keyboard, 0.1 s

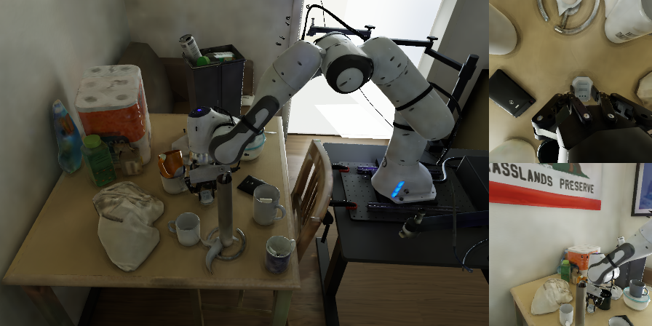R -114 968 914, 3 100 -9, -97 0 -25, 46. Camera 1000, 2 66 75, 100 -2 0

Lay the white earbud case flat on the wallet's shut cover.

> d14 r4 w1 x40
